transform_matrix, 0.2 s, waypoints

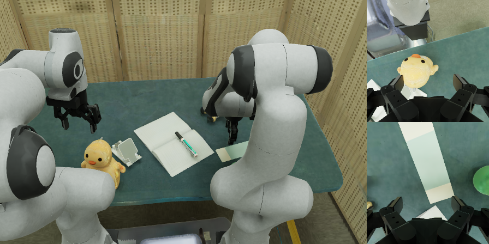R 441 -231 88, 2 3 -100, -100 -3 -2, 85. L 269 287 283, -17 2 -98, 17 99 -1, 85. Camera -497 -57 1077, 71 1 -70, 2 -100 1
right matrix: 0.029 -0.999 0.021 0.441 -0.999 -0.028 0.032 -0.231 -0.031 -0.022 -0.999 0.088; gripper: 0.085
left matrix: -0.971 0.166 -0.173 0.269 0.164 0.986 0.024 0.287 0.175 -0.005 -0.985 0.283; gripper: 0.085

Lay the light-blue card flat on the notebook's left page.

right matrix: 0.122 -0.992 0.009 0.441 -0.992 -0.122 0.023 -0.253 -0.022 -0.012 -1.000 0.090
left matrix: -0.970 0.167 -0.174 0.269 0.165 0.986 0.025 0.288 0.176 -0.005 -0.984 0.283
